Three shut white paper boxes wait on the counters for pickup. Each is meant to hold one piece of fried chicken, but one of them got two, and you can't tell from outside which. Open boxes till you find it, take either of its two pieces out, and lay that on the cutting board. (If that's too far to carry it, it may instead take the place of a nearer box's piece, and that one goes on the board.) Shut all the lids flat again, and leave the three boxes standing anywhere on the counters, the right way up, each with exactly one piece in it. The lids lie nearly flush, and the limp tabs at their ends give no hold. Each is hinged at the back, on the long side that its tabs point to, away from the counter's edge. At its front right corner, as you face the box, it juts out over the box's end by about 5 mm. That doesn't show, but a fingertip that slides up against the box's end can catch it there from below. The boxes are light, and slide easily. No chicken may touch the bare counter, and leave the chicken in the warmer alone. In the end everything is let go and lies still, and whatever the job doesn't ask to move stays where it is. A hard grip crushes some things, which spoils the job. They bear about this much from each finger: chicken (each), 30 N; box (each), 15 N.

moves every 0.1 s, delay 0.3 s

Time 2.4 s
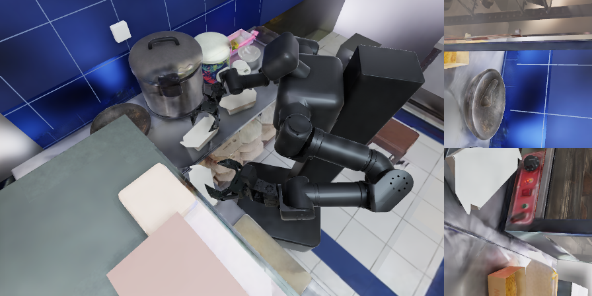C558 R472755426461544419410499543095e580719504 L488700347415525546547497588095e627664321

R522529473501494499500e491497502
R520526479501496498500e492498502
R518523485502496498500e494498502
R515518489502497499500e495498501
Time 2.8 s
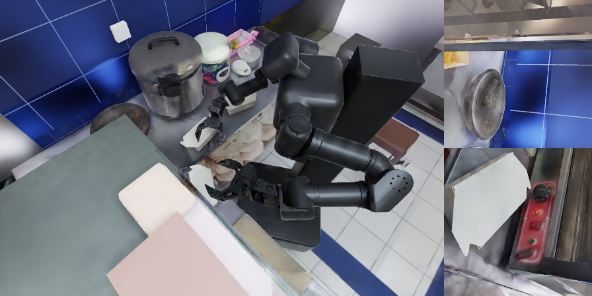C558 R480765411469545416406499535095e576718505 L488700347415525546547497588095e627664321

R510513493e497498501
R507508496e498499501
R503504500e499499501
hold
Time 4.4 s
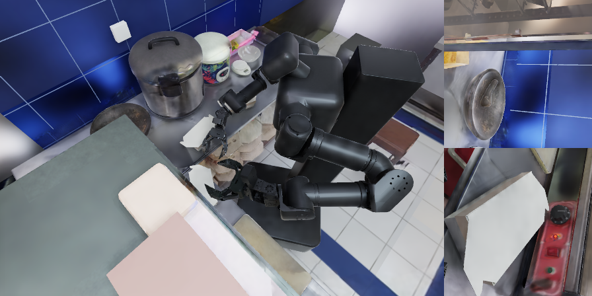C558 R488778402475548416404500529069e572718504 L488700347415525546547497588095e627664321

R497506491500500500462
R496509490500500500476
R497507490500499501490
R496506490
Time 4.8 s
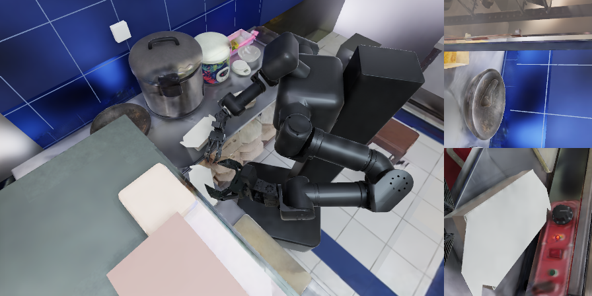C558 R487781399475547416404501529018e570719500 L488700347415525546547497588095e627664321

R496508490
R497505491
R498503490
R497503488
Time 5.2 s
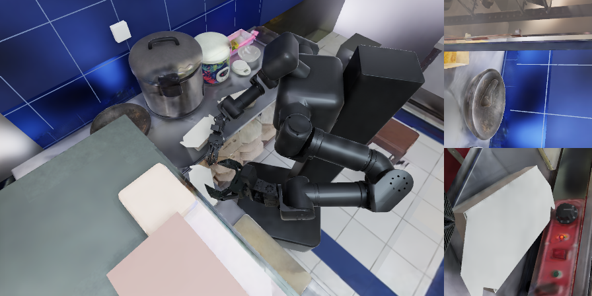C558 R485785396475547416404500529000e568720497 L488700347415525546547497588095e627664321

R497500488
R498496490
R498491494
R499487496
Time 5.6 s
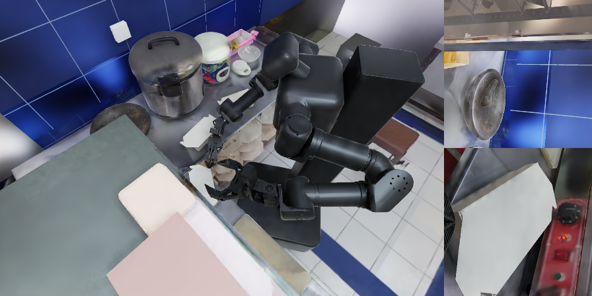C558 R484787393475547416404500529000e566721494 L488700347415525546547497588095e627664321

R498484497
R498484500
R497484499
R497484498
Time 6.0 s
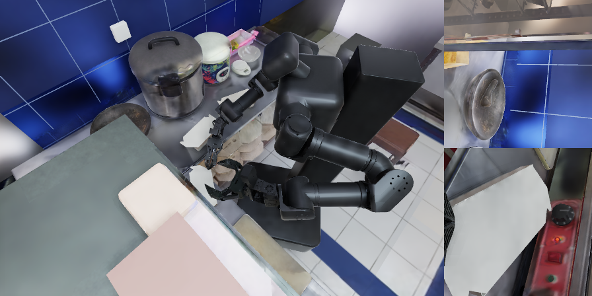C558 R484784391475548416404500528000e566721494 L488700347415525546547497588095e627664321

R498489494
R498492490
R497491491501500499500
R496485492502500499500
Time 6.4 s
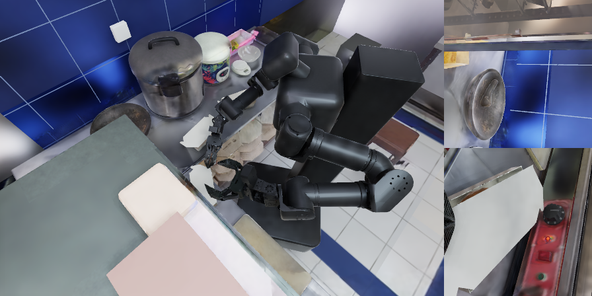C558 R483779390475548416404500528000e565720495 L488700347415525546547497588095e627664321

R496486495
R495486496503500500500
R494486498506500498500
R494483495504499500500
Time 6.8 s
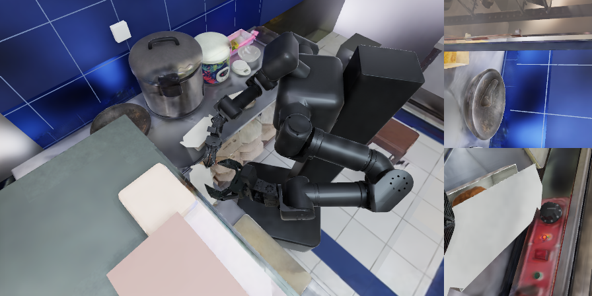C558 R482776388475550417404501529000e564720494 L488700347415525546547497588095e627664321

R493484494506499499500
R494488496509500497500
R493483494506499499500
R493484494507499499500
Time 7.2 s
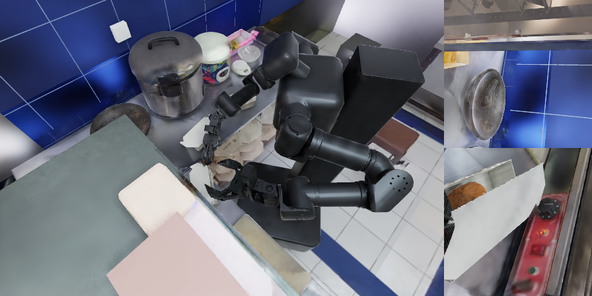C558 R480772388476557421404501529000e560719494 L488700347415525546547497588095e627664321

R493487495511500498500
R492484492508499499500
R495488493e484491497
R498495497e494495502
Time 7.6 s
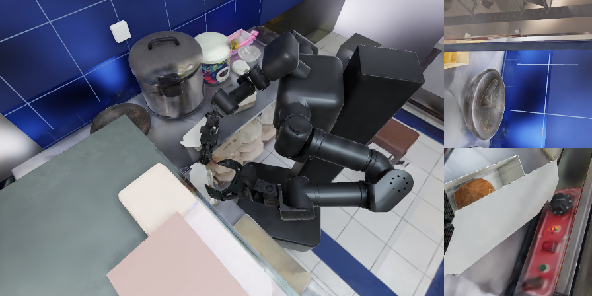C558 R478769389479568430405502530000e552716492 L488700347415525546547497588095e627664321

hold
hold
hold
hold
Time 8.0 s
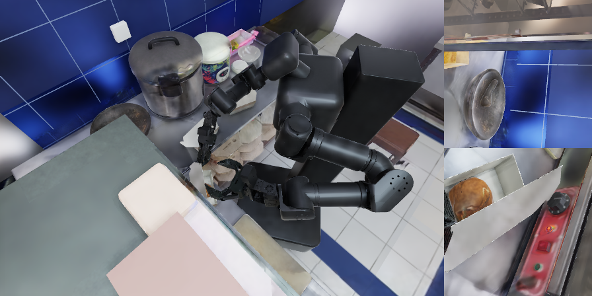C558 R477766386480571432404500529000e546713489 L488700347415525546547497588095e627664321

R499500506
R498500512
R497500512
R496497511
R496496512
R491494510
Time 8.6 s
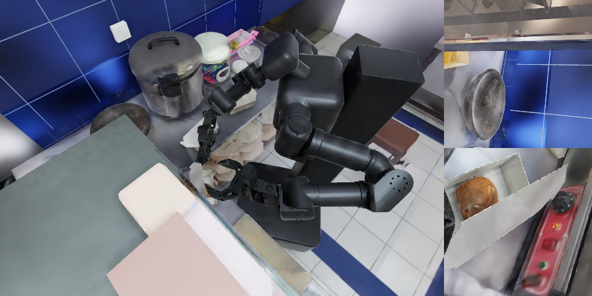C558 R477766389480571433404500529000e547713491 L488700347415525546547497588095e627664321

R489493506
R487491501
R486490497
R490491496
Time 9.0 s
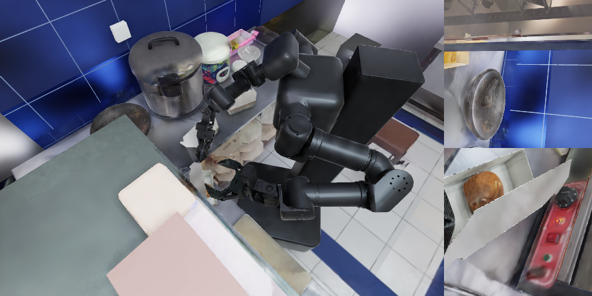C558 R475765394480571433404500529000e546712493 L488700347415525546547497588095e627664321

R493492493
R494494490e490494496
R496495486e490495494
R498497485
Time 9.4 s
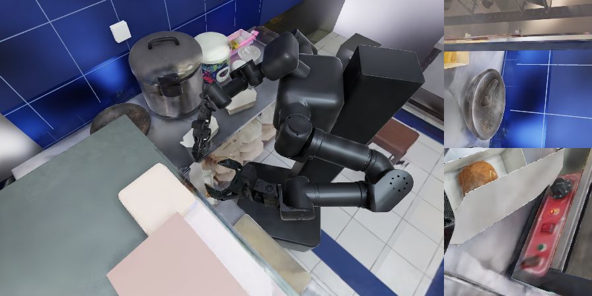C558 R470763393480571433404500529000e543710492 L488700347415525546547497588095e627664321

R501498487
R503500487
R503502486
R508505488
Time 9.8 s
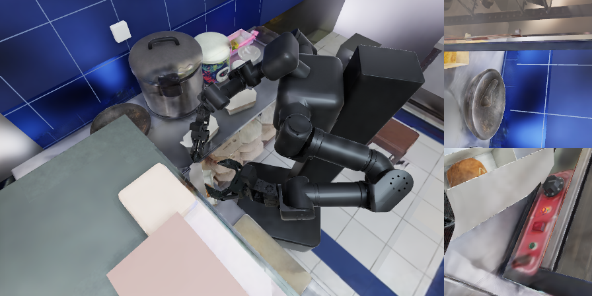C558 R469761389479571433404500529000e540709490 L488700347415525546547497588095e627664321

R511509494
R510509497e503500505
R509509499e503499507
R509509502
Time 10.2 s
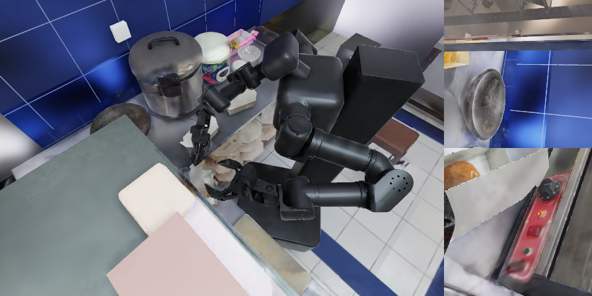C558 R470762385479571433404500529000e540710487 L488700347415525546547497588095e627664321

R509509502
R512511501
R511512501
R511511501
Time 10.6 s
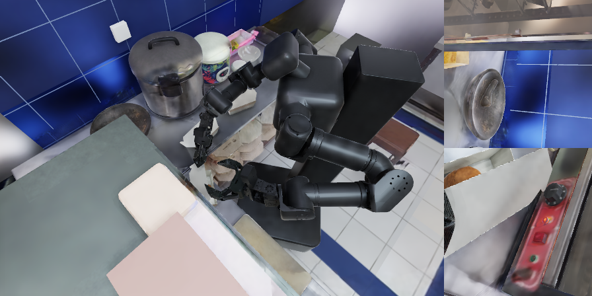C558 R473766385479571433404500529000e542710489 L488700347415525546547497588095e627664321

R510511500
R509512500
R508512501
R507514502e503500505
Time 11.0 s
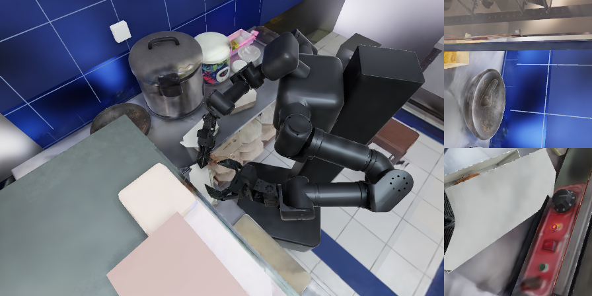C558 R477770386480571433404500529000e544712490 L488700347415525546547497588095e627664321

R506515501e503500505
R505513502
R504512501
R504513501
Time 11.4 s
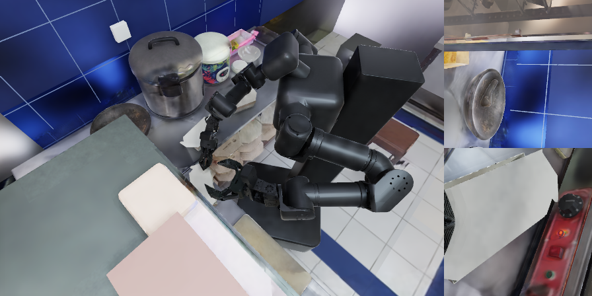C558 R479774386480571432404500529000e546713491 L488700347415525546547497588095e627664321

R505514501
R503512500
R504502502
R506493505
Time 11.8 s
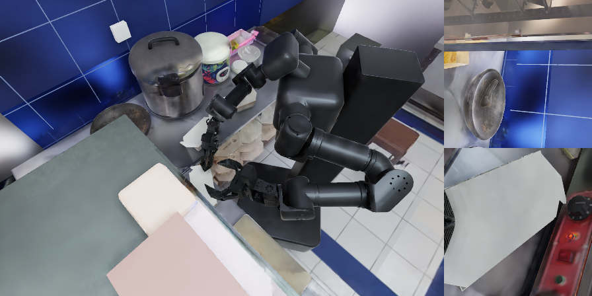C558 R480779386480571432404500529000e547713491 L488700347415525546547497588095e627664321

R505492504
R504492506
R505490507
R504492506
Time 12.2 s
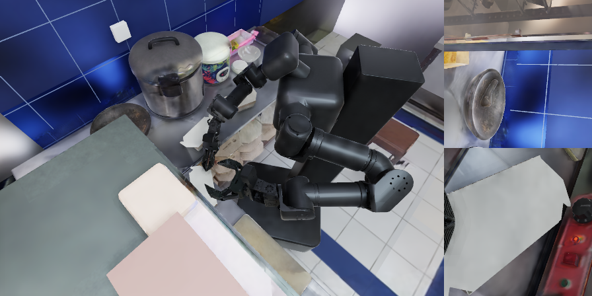C558 R482779387480571433404500529000e548713493 L488700347415525546547497588095e627664321

R504493507
R506492509
R504493507
R504494507
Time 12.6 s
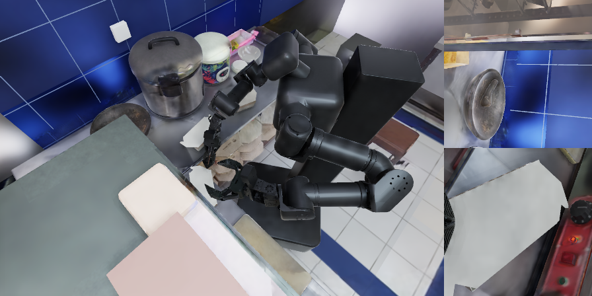C558 R483776390480571433404500529000e549713496 L488700347415525546547497588095e627664321

R506493509
R504494508
R502497504
hold
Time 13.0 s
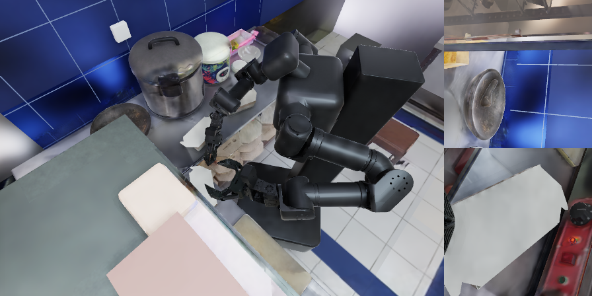C558 R485773393480571433404500529000e551712499 L488700347415525546547497588095e627664321

hold
hold
hold
hold
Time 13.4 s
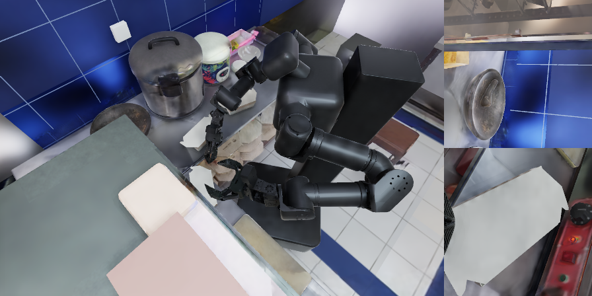C558 R485772394479571433404500529000e551711500 L488700347415525546547497588095e627664321

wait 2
R500501501499501501500e503501502
R500504504498503502500e510502506
R501508509496506502500e518503510
R502510515494509503500e527504516
R504513523493513504500e535503521
R507514530493516504500e541500524
R510514539493518504500e545496526
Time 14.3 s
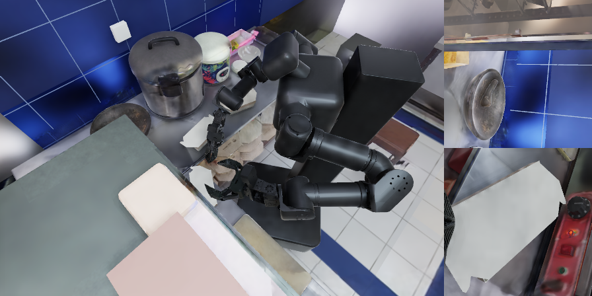C558 R485773396473567431406498535000e557712503 L488700347415525546547497588095e627664321

R512512547493521504500e548492527
R516511555493523503500e550487527
R520508562494524502500e548482526
R523506568496525502500e545477525
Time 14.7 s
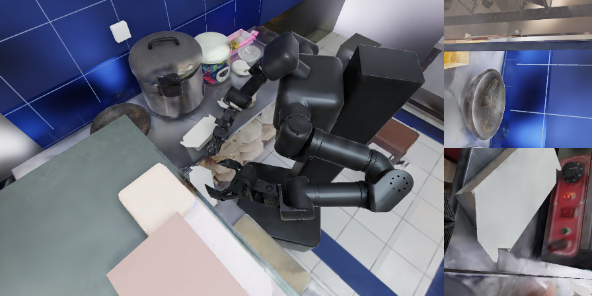C558 R485776409452556433417496556000e572711512 L488700347415525546547497588095e627664321

R525503571497525501500e540474523
R527502570498524500500e535472520
R527500568499523500500e529472517
R527499560499520499500e523474515
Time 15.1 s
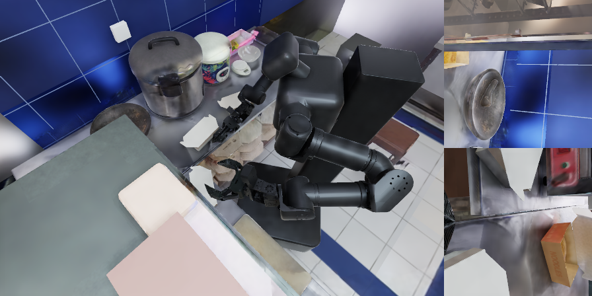C558 R491777434428548450442498582000e589704522 L488700347415525546547497588095e627664321

R524498550500516498500e517477512
R518498538500512499500e511482509
R511498523500507500500e506489505
R506501510e503495502
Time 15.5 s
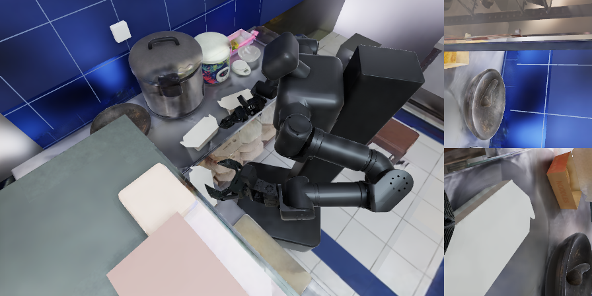C558 R499776459416547474470500595000e600695529 L488700347415525546547497588095e627664321

R503501503
hold
hold
R499499502
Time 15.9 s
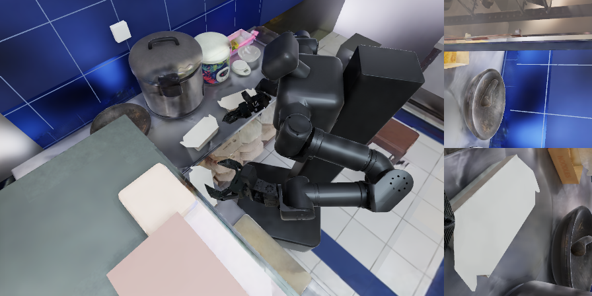C558 R503775467414547481478500598000e602690531 L488700347415525546547497588095e627664321

R499499502
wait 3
R497505500
R495511500
R495509499
R494509498
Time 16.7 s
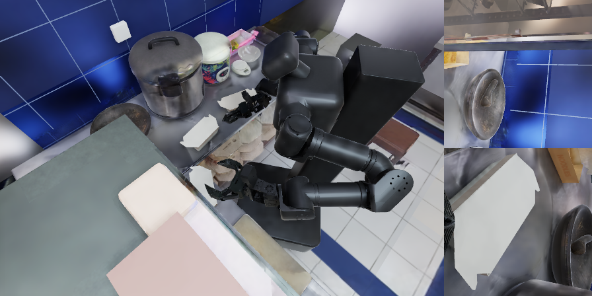C558 R503775468414547481479500598000e602691531 L488700347415525546547497588095e627664321

R492511498
R493508499
R493508499
R492510498
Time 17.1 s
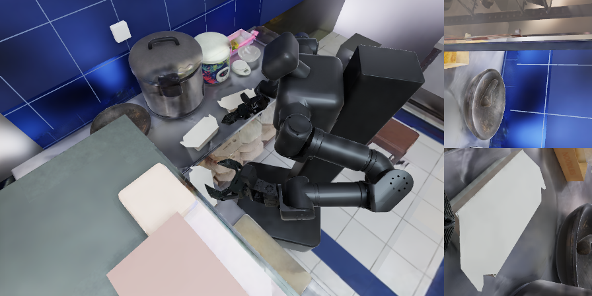C558 R502780468414547481479500598000e602694529 L488700347415525546547497588095e627664321

R494508498
R493507497
R491508497
R489506495
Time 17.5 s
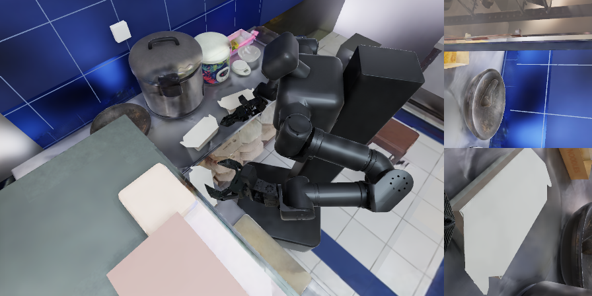C558 R499784468414547481479500598000e601697527 L488700347415525546547497588095e627664321

R488503494
R491498495
R494493497
R496489498
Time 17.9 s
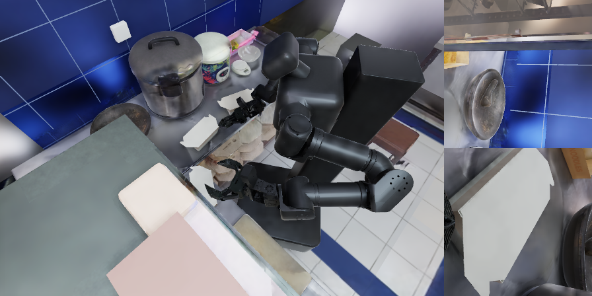C558 R496786467414547481479500598000e600700525 L488700347415525546547497588095e627664321

R497486500
R497485501
R497484500
R497486499
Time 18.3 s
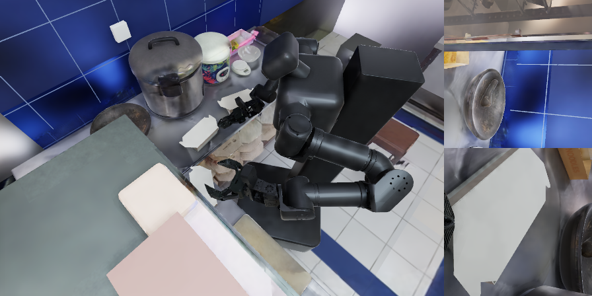C558 R495784466414547481479500598000e599700525 L488700347415525546547497588095e627664321

R496487498
R493491496
R490493494500500499500
R491490497500500498500
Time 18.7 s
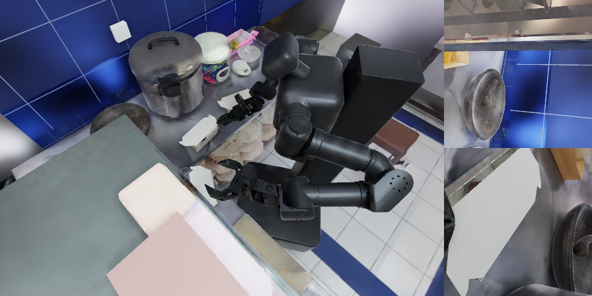C558 R494779466414547481479500598000e599697527 L488700347415525546547497588095e627664321

R492484499500500498500
R495487501
R495488502501499497500
R495489503502499493500
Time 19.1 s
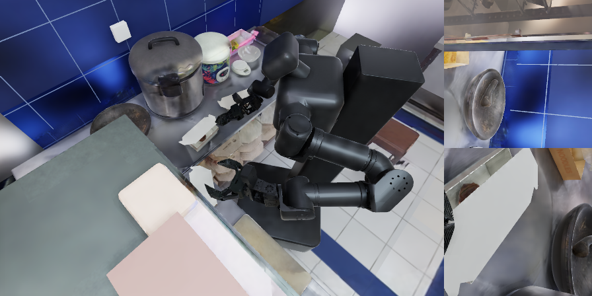C558 R492776465415550482479501598000e597696528 L488700347415525546547497588095e627664321

R492486503502500496500
R491485503502500495500
R494488503502500491500
R491485503502499495500
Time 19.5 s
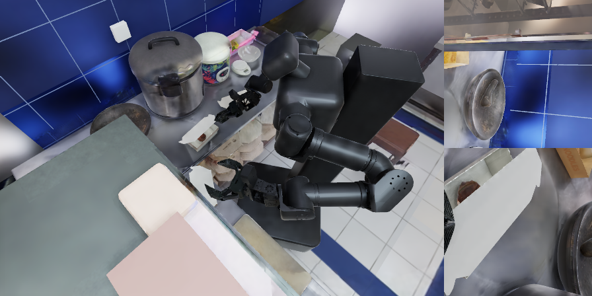C558 R490772466419556482479501598000e595692531 L488700347415525546547497588095e627664321

R490485503502499494500
R492488505502500490500
R488484504502500494500
R490489502
